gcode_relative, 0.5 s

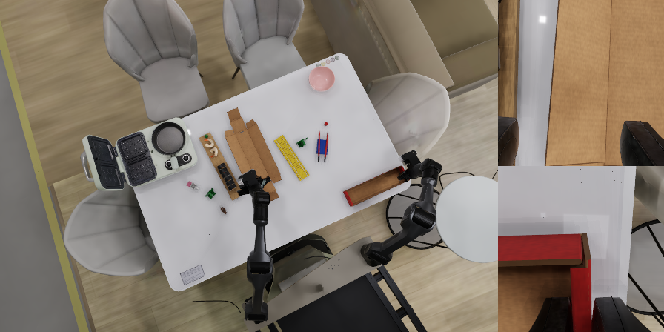R 252 -617 23, 1 0 -100, -1 -100 0, 9. L 525 83 110, 49 0 -87, 1 -100 0, 51. Camera 401 135 1497, 13 -5 -99, -42 -91 -1

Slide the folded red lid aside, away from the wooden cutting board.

T1 G91 G1 X0.5 Y-0.6 Z-1.0 A0.0 B-0.4 C-0.2 S24.4
T2 G91 G1 X0.0 Y0.0 Z0.0 A0.0 B0.0 C0.0 S51.8
